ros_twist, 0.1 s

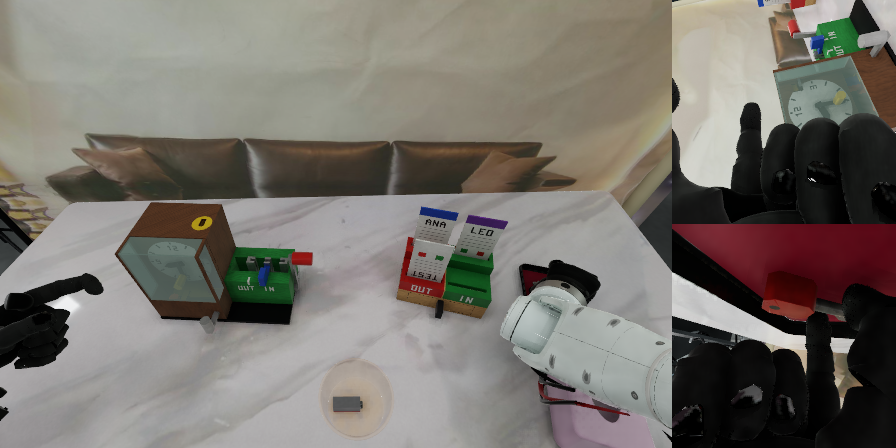R 574 -463 17, 54 7 -84, -37 92 -16, 17, tips 0 -145 181, 6 -166 174, -8 -135 90, 7 -131 85, 13 -128 73. L 393 327 238, 6 -95 32, 90 -8 -42, 55, tips -42 124 186, -35 191 179, -19 137 89, -7 134 78, 6 123 69. Camera 169 -13 617, 71 0 -70, -1 -100 -1

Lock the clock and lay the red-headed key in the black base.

right_twist: {linear: {x: -0.061, y: 0.020, z: 0.154}, angular: {x: -0.07, y: 0.12, z: 0.21}}
right_gripper: {position: 0.024}
right_thumb: {thumb_x: -0.014, thumb_y: 0.013, thumb_z: 0.009}
right_index: {index_x: -0.009, index_y: -0.020, index_z: 0.013}
right_middle: {middle_x: 0.000, middle_y: 0.000, middle_z: 0.000}
right_ring: {ring_x: 0.000, ring_y: 0.000, ring_z: 0.000}
right_little: {little_x: 0.000, little_y: 0.000, little_z: 0.000}
left_twist: {linear: {x: 0.000, y: 0.000, z: 0.000}, angular: {x: 0.00, y: 0.00, z: 0.00}}
left_gripper: {position: 0.058}
left_thumb: {thumb_x: 0.000, thumb_y: 0.000, thumb_z: 0.000}
left_index: {index_x: 0.000, index_y: 0.000, index_z: 0.000}
left_middle: {middle_x: 0.000, middle_y: 0.000, middle_z: 0.000}
left_ring: {ring_x: 0.000, ring_y: 0.000, ring_z: 0.000}
left_little: {little_x: 0.000, little_y: 0.000, little_z: 0.000}
